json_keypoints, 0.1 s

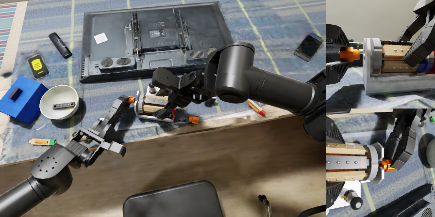R 463 4 57, 17 51 -84, 95 -31 0, 70. L 501 121 65, 80 -59 -13, -13 5 -99, 29. Camera 184 30 691, 38 -7 -92, -17 -98 0
{"right": {"points": [443.5, -58.0, 158.1, 420.8, 17.5, 57.1, 506.2, -10.3, 57.0]}, "left": {"points": [404.7, 191.7, 81.1, 497.6, 122.6, 41.2, 503.8, 120.3, 89.6]}}

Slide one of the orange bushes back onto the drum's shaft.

{"right": {"points": [443.5, -58.1, 157.6, 439.7, 11.1, 56.6, 487.0, -4.2, 56.6]}, "left": {"points": [401.7, 189.6, 62.9, 498.5, 119.2, 49.9, 499.0, 119.0, 69.9]}}
